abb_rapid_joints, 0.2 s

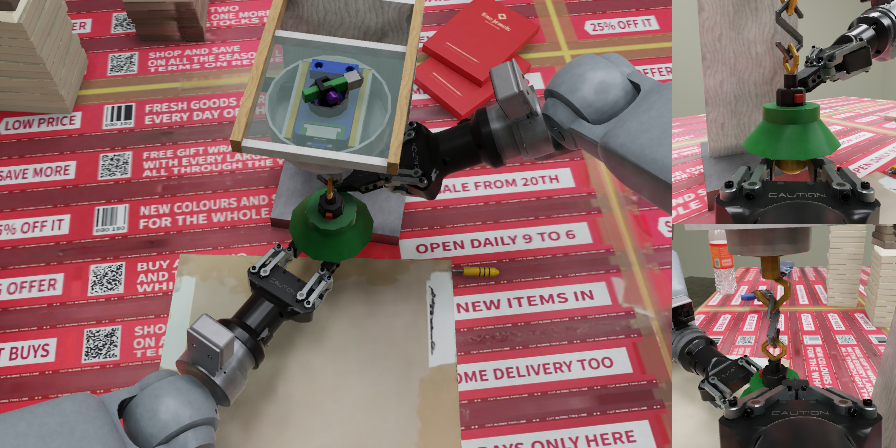R joints 35 56 -94 59 86 15 -62, 599 -32 124, 2 90 -43, 100 -2 0, 0. L joints -6 -46 78 -98 -65 -26 -23, 577 -19 53, 75 -65 -11, -65 -76 -1, 36. Camera 126 24 840, 51 -6 -86, -11 -99 0
T_ROB_R: MoveAbsJ [35.3,55.6,-93.6,58.8,86.1,15.3,-61.9], vmax, fine, tool0;
T_ROB_R: g_MoveTo 0.0;
T_ROB_L: MoveAbsJ [-6.3,-46.1,78.0,-98.1,-65.5,-25.6,-23.4], vmax, fine, tool0;
T_ROB_L: g_MoveTo 35.8;

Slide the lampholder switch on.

T_ROB_R: MoveAbsJ [35.7,54.9,-93.8,60.9,85.7,15.2,-61.1], vmax, fine, tool0;
T_ROB_L: g_MoveTo 19.5;
